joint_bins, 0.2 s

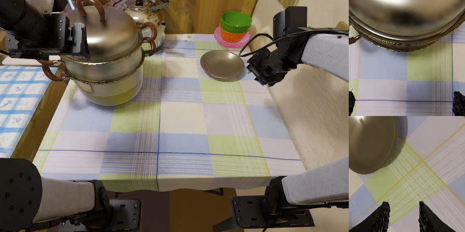R joints -2 84 64 -34 0 48, 387 -241 157, 58 -2 -81, -63 -65 -43, 30. L joints 11 78 100 -84 7 10, 281 271 313, 48 -1 -88, 0 -100 1, 94. Camera -71 39 558, 59 -2 -81, -2 -100 1

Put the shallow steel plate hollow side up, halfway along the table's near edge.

135 153 123 163 139 168 81 128 128 128 128 128 128 255
